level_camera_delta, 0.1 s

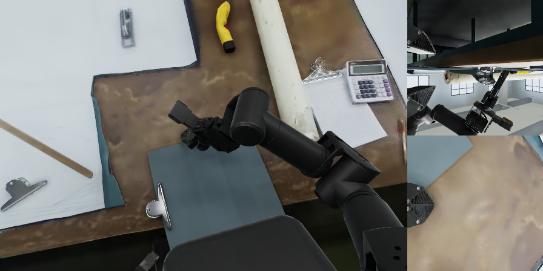R -57 842 266, -43 87 24, 50 1 87, 0. L -147 850 -103, 63 1 77, 1 -100 1, 50. Camera 859, 0 95 30, 100 0 0

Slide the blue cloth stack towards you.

R515468511501500500500 L500500500500500500499
